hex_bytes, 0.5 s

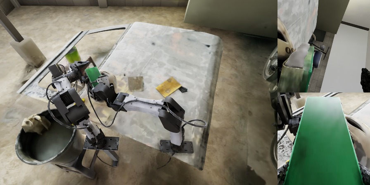R -220 712 472, -50 44 75, 87 17 47, 74. L -300 689 593, 72 14 67, -5 -97 26, 92. Camera 935, 1 85 52, 100 -1 0

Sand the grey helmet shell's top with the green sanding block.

85F87D8C98348097D45BB800800800800800800000
